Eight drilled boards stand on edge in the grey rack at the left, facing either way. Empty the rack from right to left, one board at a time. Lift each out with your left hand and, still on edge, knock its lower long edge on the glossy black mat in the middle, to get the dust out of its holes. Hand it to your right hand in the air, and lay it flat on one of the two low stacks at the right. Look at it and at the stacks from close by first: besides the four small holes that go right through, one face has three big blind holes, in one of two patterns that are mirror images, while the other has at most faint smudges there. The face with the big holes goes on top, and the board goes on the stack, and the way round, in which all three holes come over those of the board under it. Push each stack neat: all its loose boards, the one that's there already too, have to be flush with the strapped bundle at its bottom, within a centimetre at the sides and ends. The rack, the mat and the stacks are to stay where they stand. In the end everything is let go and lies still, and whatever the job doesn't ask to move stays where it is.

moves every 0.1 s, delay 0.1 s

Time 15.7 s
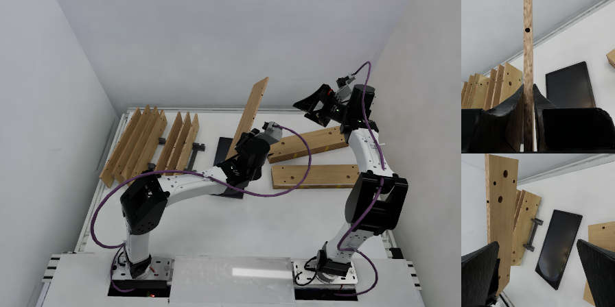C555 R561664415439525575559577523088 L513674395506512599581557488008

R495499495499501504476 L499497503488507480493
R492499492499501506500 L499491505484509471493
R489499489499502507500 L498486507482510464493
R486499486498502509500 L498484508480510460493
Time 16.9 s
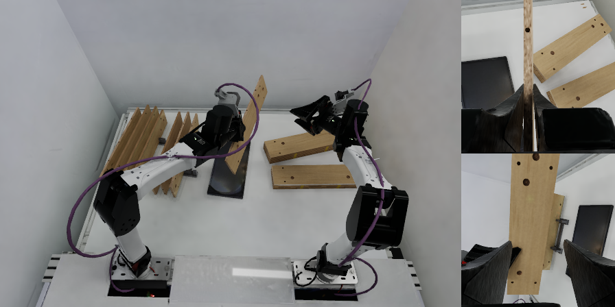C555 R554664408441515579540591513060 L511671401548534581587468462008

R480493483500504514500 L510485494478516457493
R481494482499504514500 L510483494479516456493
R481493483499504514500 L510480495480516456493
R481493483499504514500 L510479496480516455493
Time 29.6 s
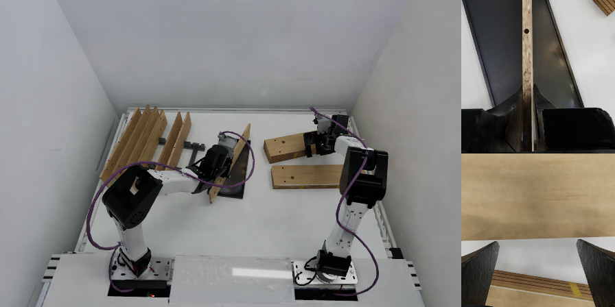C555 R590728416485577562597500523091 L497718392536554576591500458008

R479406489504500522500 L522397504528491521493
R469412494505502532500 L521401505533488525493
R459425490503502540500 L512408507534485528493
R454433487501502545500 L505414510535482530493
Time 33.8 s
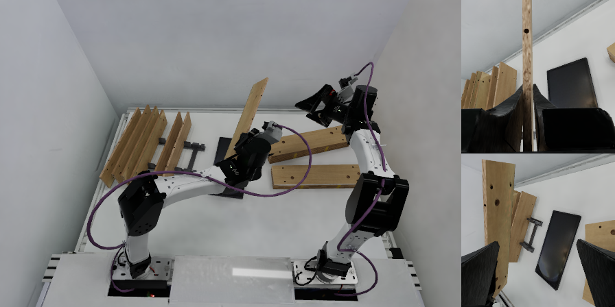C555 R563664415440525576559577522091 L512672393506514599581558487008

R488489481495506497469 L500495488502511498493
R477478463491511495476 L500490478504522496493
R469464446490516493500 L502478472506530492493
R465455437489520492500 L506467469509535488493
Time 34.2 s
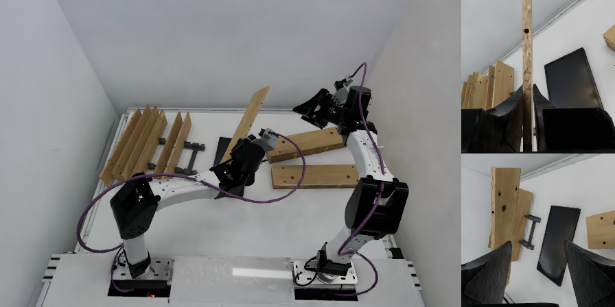C555 R558664411444532576563577514061 L509677389515517597577560478008

R465458435486524492500 L511461469510538485493
R467472442482529492500 L515464475510533486493
R469482450479533491500 L515472481508528489493
R470495457478536489500 L515479491507518492493
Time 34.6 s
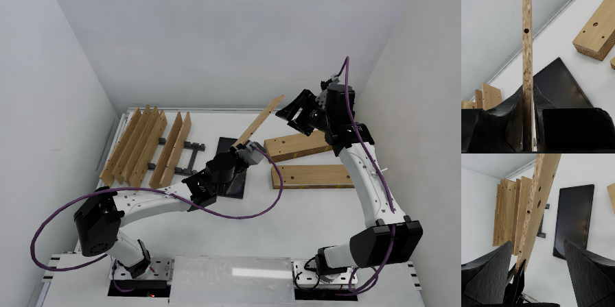C555 R539651392457544579570572499060 L508671379545511588572554456008

R473501462478538488500 L513484496505512494493
R482509473480538488500 L511485499505507495493
R490516481481536488500 L508485501505504495493
R506522496487529490500 L505485502505502495493
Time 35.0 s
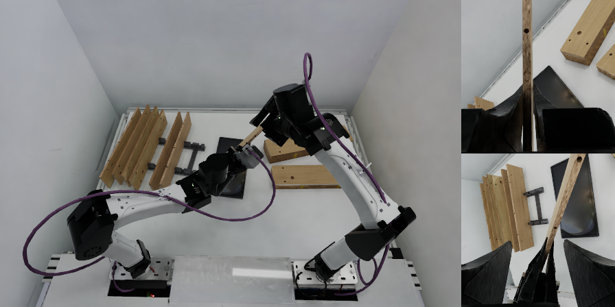C555 R520649380478562575573561471060 L510671376555510583567553449008

R517521509493522493500 L504485503505502495493
R522521518498516496500 L504486502504501495493
R518519524501511499500 L503489502503501496493
R513519527502508500500 L502493501502500497493
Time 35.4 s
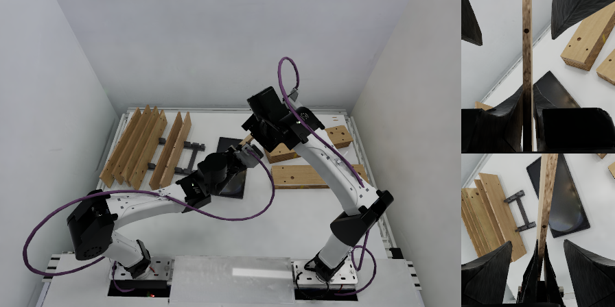C555 R519657380495571570572551453060 L511668377556506582568553449008

R508514527504506501500 L501496501
R505504521505505502500
R504499515504503501500
R505496511503503501500 L500503501
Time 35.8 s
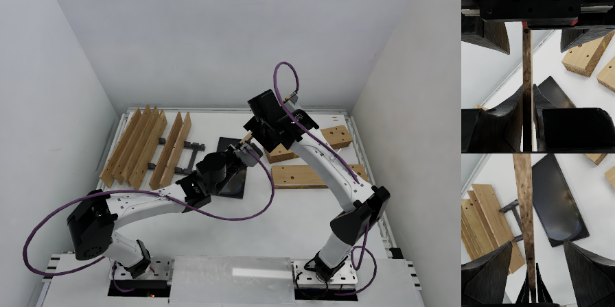C555 R520663385498571571570551450060 L511666377557503582569552450008

R506495508503503500500 L500503500
R507496507502503500460 L500503500
R507495507502503500460 L500503500
R507496506502503500460 L500503500
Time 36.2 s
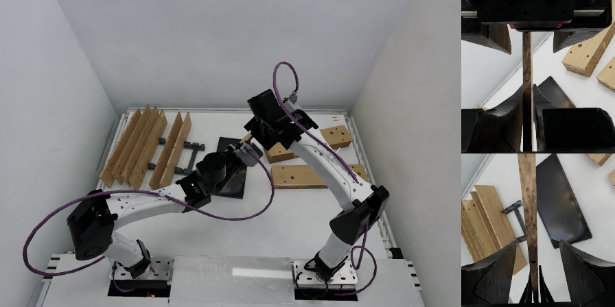C555 R520663387498570571570552450037 L511666377557503582569552450008

R505496504502502500477 L500502500
R503496503502501500482 L500502500
R503498500501501499493 L500502501
R503498500501501499493 L500502501
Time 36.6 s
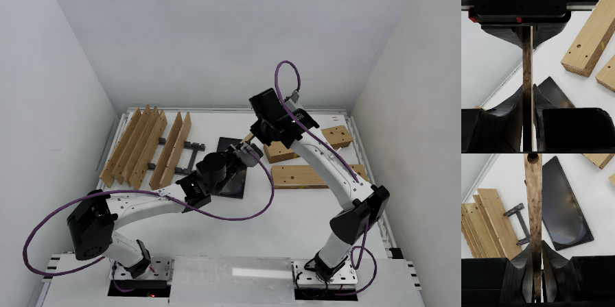C555 R521663388499569572569553450008 L511666377558503582569552450008

R503498500501501499493 L500502501
R503498500 L499502501
R503498500 L500502501
R503498500 L500502501
R503498500
R503498500
R503498500
R503498500
R502498500
R502498500
R502499500
R502499500
R502499500
R502499500
R502499500
L499501500
L498501500
L498501500
L498501500
L498501500
L499501500
L498501500
L498502500
L499501500
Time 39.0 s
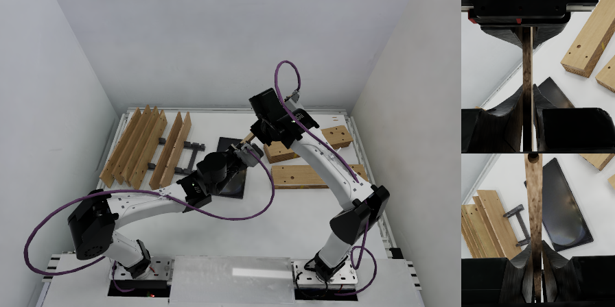C555 R521663388499569572569553450008 L512666377558503582569552450008

L499501500
L498501500
L499501500500500500525
L498502500500500500525
L499502500500500500523
R493499498499498503493 L503500498500503500500
R489500497498496504493 L504499497500504500500
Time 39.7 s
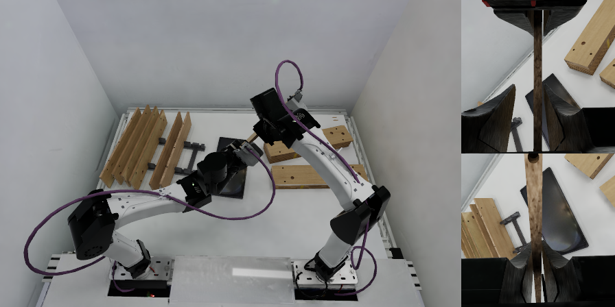C555 R525663389505568573569551449008 L510667378555504584570553452031

R489500497498496504493 L504499497500504500500
R489500497498497504493 L504499497500504499500
R489500498499497504493 L501490485500503499500
R490499498499497504493 L498482473
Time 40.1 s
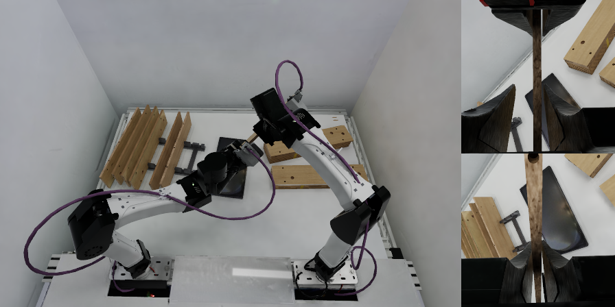C555 R524663388504569573569551449008 L510667378555505583570553451031

R497502499500494499493 L482475459497499499500
R505505499502491493493 L467472451494496498500
R516510499504485484493 L442490466487490498500
R528515498505481476493 L423509485480483498500
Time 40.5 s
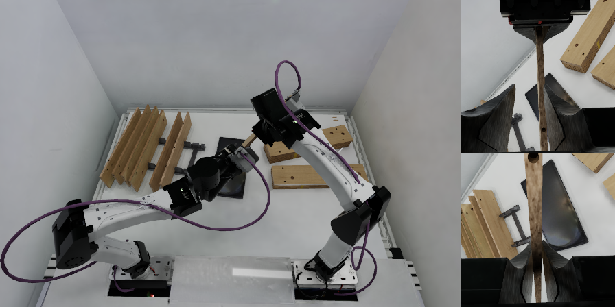C555 R523664387500570572573549452008 L506657366557503582570550449032

R534514501507477472493 L418536506475480499500
R535512504508475470493 L419556519471479501500
R534511505509473469493 L428570529471482500500
R532512506509472468493 L437575532471485497500
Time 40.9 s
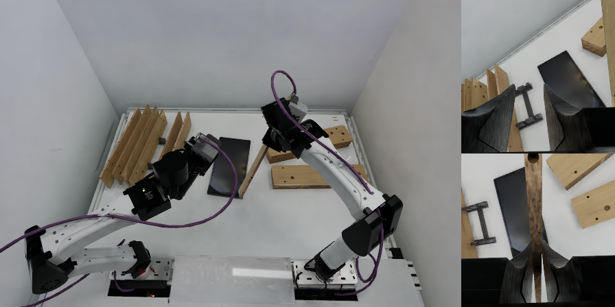C555 R533670384502568573591529470008 L479656369539513591583537459032

R532513506509472468493 L447576536473489493491
R532513506510471468493 L456572539476491490491
R532512507510471468493 L464571544478492487493
R532511507510471468493 L468571548480493486500
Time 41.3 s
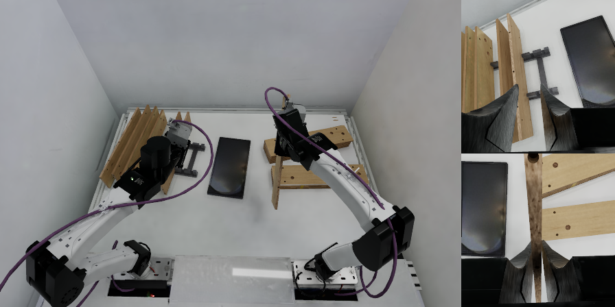C555 R544677382502565576600502496008 L457674383521533592592525470024

R531510508510471468493 L472565551484493484500
R531510509510471468493 L472558554488493483500
R531511509510471467493 L481543546493495485500
R531511509510470467493 L488529539496496487500
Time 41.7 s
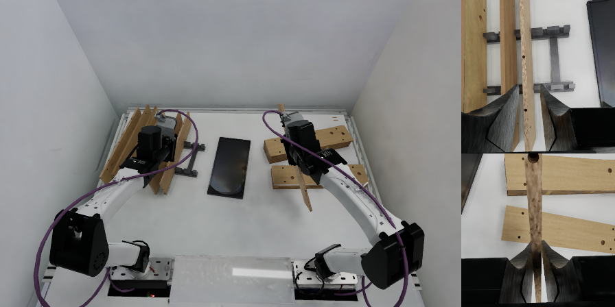C555 R555682381500562579594473521008 L443696397513551585597509480024

R530510509511470467493 L500506527502499490500
R529510509511470467493 L506491521506501493500
R528509509511470467493 L509488515506502495500
R527508509510469467493 L507491512505501496500
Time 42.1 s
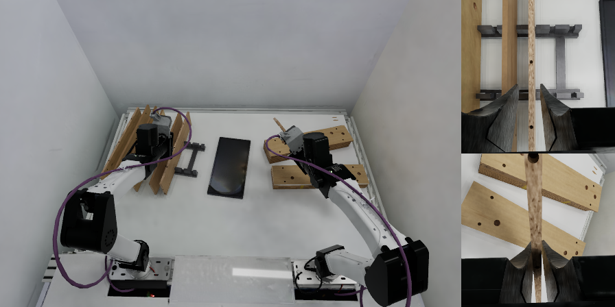C555 R566689379497560580574447542008 L440703402514554583598502483024

R525507510510471469493 L505492510504501497500
R522505509510472471493 L504494509503500497500
R518504509510474474493 L504495508502500498500
R515503509509475476493 L502498506
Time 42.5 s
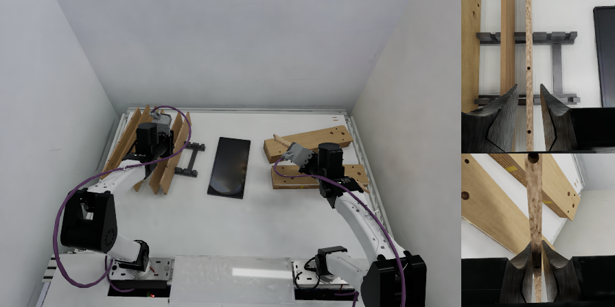C555 R576694378494558581546430554008 L441701404515551584598500482024

R513502509509477478493 L501500502
R512502509509478479493 L501502500
R510507508508480481493 L501502499
R509511508508482483493 L500502499
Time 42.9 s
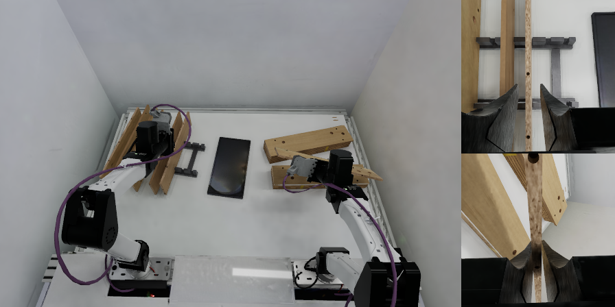C555 R582697378490558581521422558008 L441700405516550585598499482024

R505517508507485487493 L500502499
R503521509507487490493 L500502499
R500520510506490493493
R499519510506493495493 L500502499
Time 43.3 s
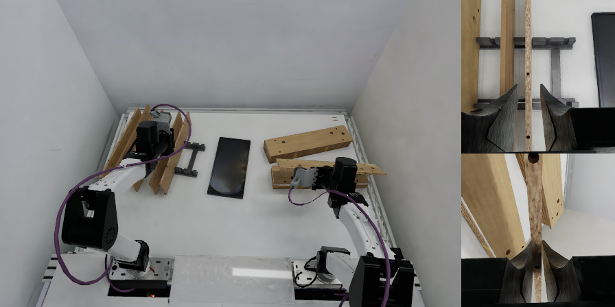C555 R585704377487558581505419559008 L441700405516550585598499482024

R498508510506495497493
R498500510507496498493
R498495509506497499493
R499495508505497499493
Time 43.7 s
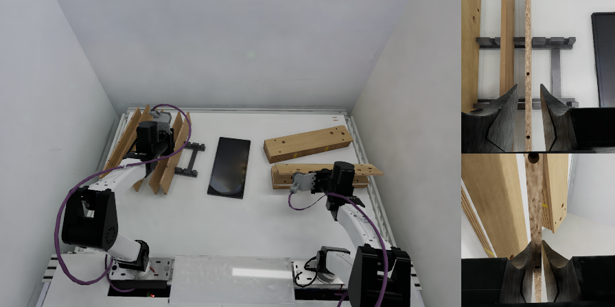C555 R585708378486557581501418558008 L441700405516550585598499482024

R499499506503498499493
R499500505503498500493
R499500504
R499500503
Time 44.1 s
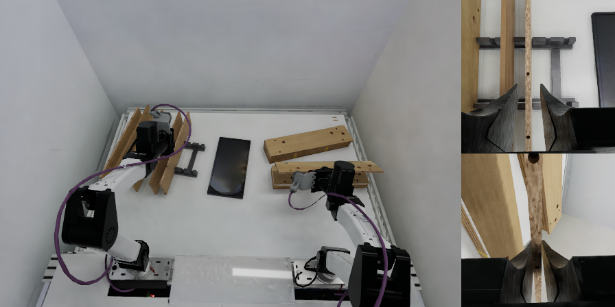C555 R585707379485555582500417556008 L441700405516550585598499482024

R500499502
hold
hold
hold
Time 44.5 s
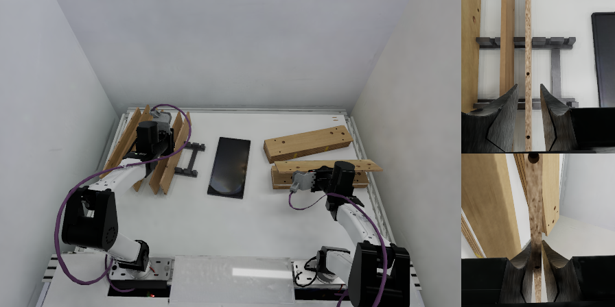C555 R584707380485554583500416554008 L441700405516550585598499482024

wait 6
R501508499499501499493 L500515500
R501515499499502498493 L499530500
R501521499 L499546500
R501523500 L500554501
R502518503 L500540504503501500500
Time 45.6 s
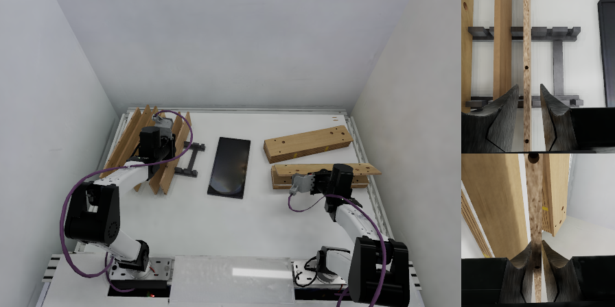C555 R585713379485556581500418557008 L441711404515554583598499482024

R501514505504502499493 L501523507506501499500
R501511506505501499493 L501502510508501499500
R501511506505501499493 L501492510509501499500
R501511506505501499493 L500491507507501499500
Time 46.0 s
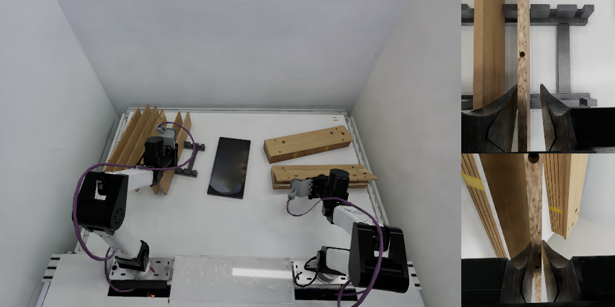C555 R585721378486558580500419558008 L441722404515555582598499482024

R500512506504501499493 L500494504505501499500
R499509503 L500497501
R498508500
R499507496498501500540
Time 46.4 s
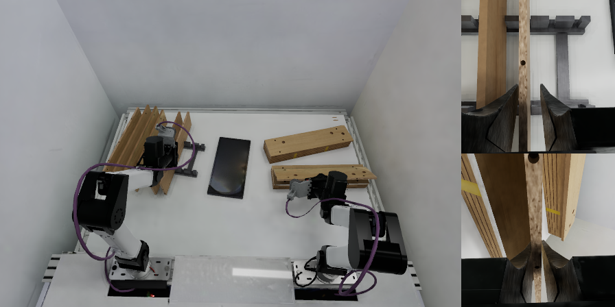C555 R585723380487553583499416554008 L441720405516551584598499482024

R499507496498501500540
R499507496498501500540 L499498501
R499507495497501500512
R499507495497501500508
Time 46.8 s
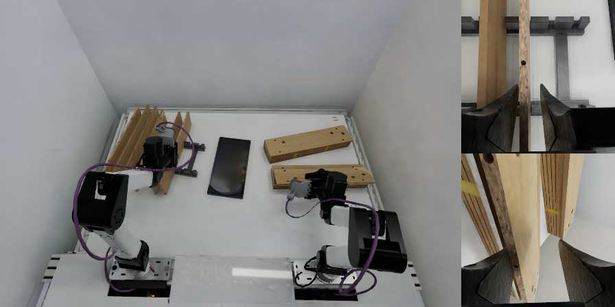C555 R586723380487553584499415553050 L441720405517550585598498482024

R499505497
R499505497
R499504497
R499504498
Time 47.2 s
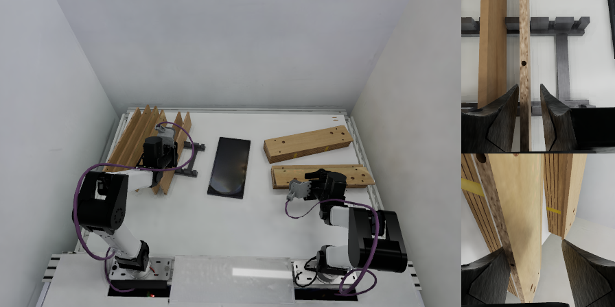C555 R586723380488553584498416554056 L441720405517550585598499481024

R500502483498501502536 L500500499499499500476
R500499470499502502536 L500500499499500500476
R502496465496511511527 L500500500499500500484
R505497467491519520500 L502500499499500500493
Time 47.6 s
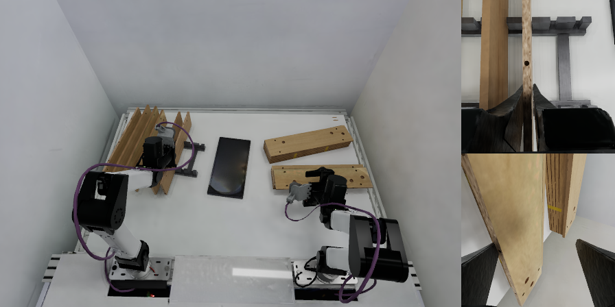C555 R585723376488553584500415553091 L441720405516550585598499482008

R508495476488528530500 L502488499499500500493
R509500476484534537500 L502478499499500500493
R509501479483538541500 L501459499
R509501481483540542500 L501441500
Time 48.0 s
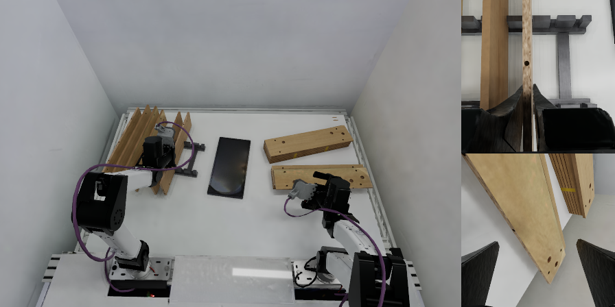C555 R586720369494556583532423554092 L441719405516552584598499482008

R509507483483541543500 L510433502503501499493
R509510485483541544500 L521430505506502499493
R511513489484542544500 L541449501506504499493
R510514492485542543500 L558469497504505499493
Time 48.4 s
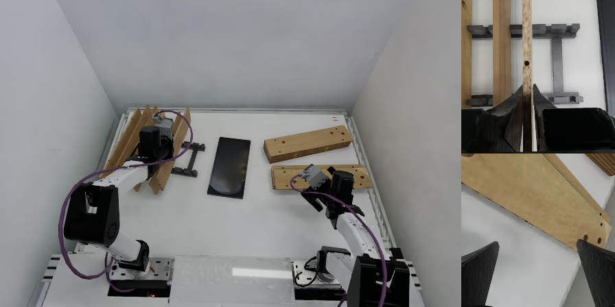C555 R588721365499566575576451544092 L443706404517554583598500480008

R506512497488539540500 L567484494503505498493
R502511501490535538500 L567487495504504498493
R500515507494526529500 L564485501506502497493
R498520512497518521500 L564485505507501497493
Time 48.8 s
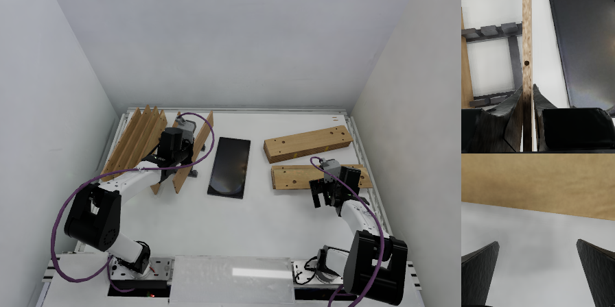C555 R591728362502576565598486514092 L464706397527556578595500468008

R497515523501509512500 L566484506507501496493
R499506534504505507500 L568482507508501495493
R500496540506502504500 L564488508509500495493
R501488545508501502500 L559495509509499494493
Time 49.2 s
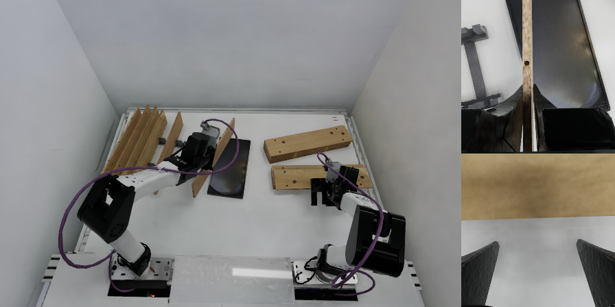C555 R591736364499581559600500502092 L484709393532558575592501460008

R501483543508500501500 L540505512509497494493
R501485536507500500500 L524511516509495494493
R501488525505500500500 L513507519510494493493
R502489519505500499500 L508509517509495493493
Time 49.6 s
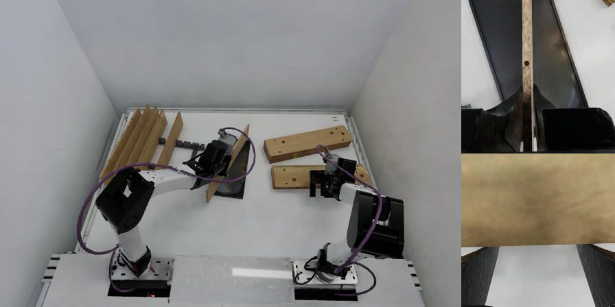C555 R591735372498579561600501501092 L495717392534558574590502457008

R503489516505500499500 L505512513508495494493
R503489515505500499500 L503516511506496495493
R503489515505500499500 L503518509505496496493
R503489515505500499500 L502519508504496497493
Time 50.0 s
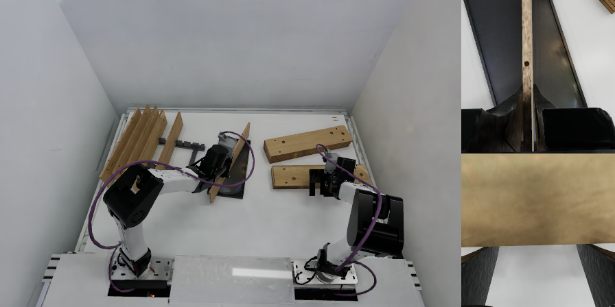C555 R590735373498579561600501501092 L496721394535553577591500458008

R503473501505500499500 L502493506503496498493
R503459486504500499500 L501467504501497499493
R496433489503499505500 L503442501504496503493
R488414498503498510500 L506417501507495507493
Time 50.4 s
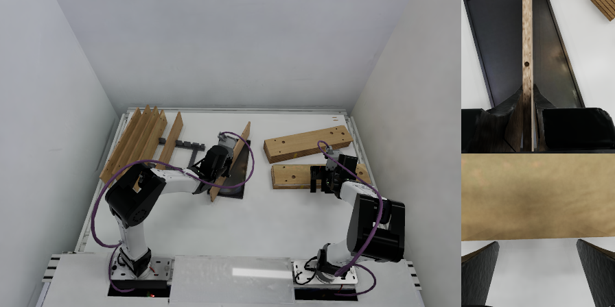C555 R591728375499576566600500501092 L497720395535552578591500459008

R476417519502496523500 L513406501517493512493
R463433528500494533500 L521403502525492516493
R453449531497492541500 L522412501530491520493
R448455535497491545500 L517422501531488524493
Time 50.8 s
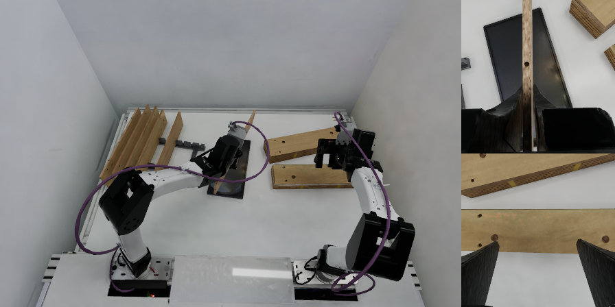C555 R587697387487564576599513506092 L504701394529547583591514460008

R446448539500491546500 L511427504531486525493
R445437542503491546500 L510429507531485525493
R448435542505491544500 L507440508527486520493
R449434543506490542500 L504445507524487515493
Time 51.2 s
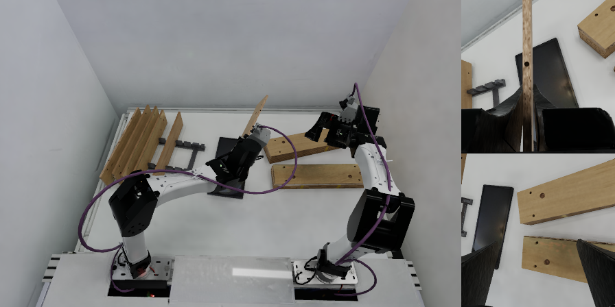C555 R575682403461550577586549512092 L511685392518530594584545469008

R459447533505491535500 L499455506518489507493
R468457524504493528500 L497462505513490501493
R480472510502495518500 L497468504510492497493
R488482502501496511500 L499473503508494495493
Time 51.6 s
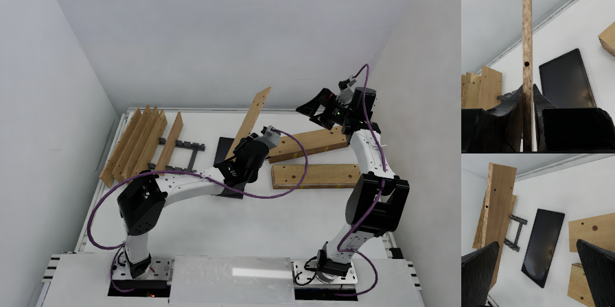C555 R565668415444530577566572519092 L512679393511519598578559480008

R493489498501496506500 L501476502507495495493
R496494497500497503500 L501478501506496495493
R497497497500497502500 L502481501505496495493
R497499497500497501500 L502486500504498496493
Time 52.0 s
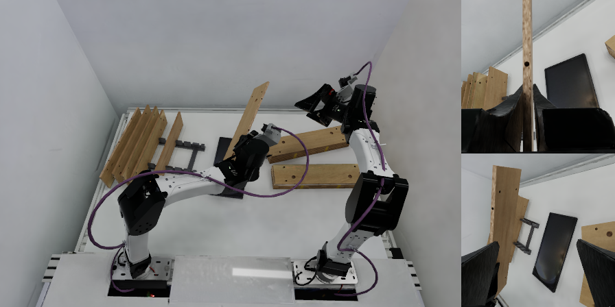C555 R563665416442526577561576521092 L512675394508515599580559485008

R498500497 L501494500502499498493
R499501498
L500504500
L501505500
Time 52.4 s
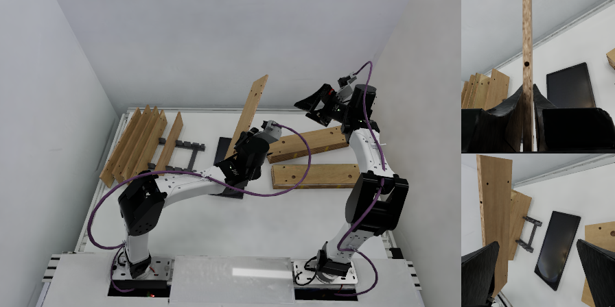C555 R562664415440525576560577523092 L512672394506511599582556489008

L501505500
L501504500
L500504500
L500503500
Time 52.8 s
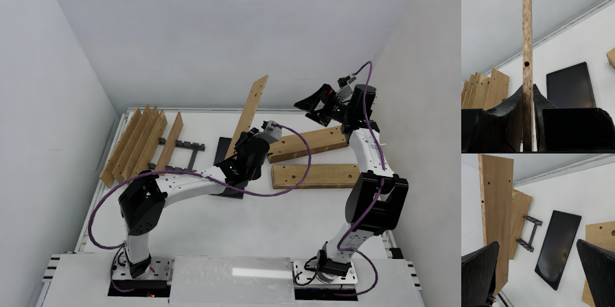C555 R562664415439525575560577523092 L512672394506511599582556489008

L500503500
L500503500
L500503500
L500503500
L499503499
L499502500
L499502500
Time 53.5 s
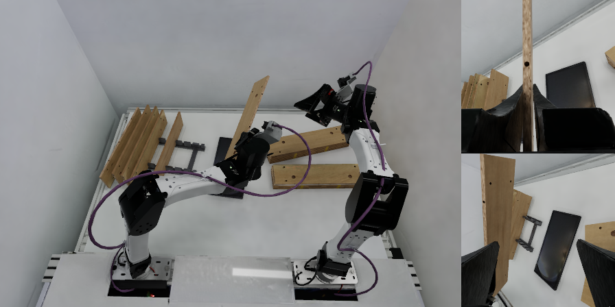C555 R562664415439525575560577523092 L512672394507512599582557488008

hold
hold
hold
R496500495504500498468 L497499498496499495493
